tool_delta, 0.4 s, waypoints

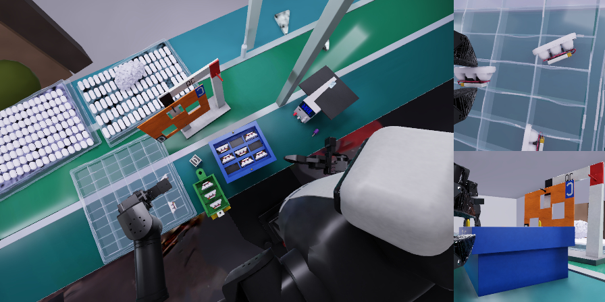R 274 814 126, -99 0 16, 0 100 0, 20. L -371 855 -64, -25 97 -2, 55 13 -82, 25. Camera 927, 0 98 19, 100 0 0

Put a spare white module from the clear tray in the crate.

R500500500500500500501 L553433448527502544475
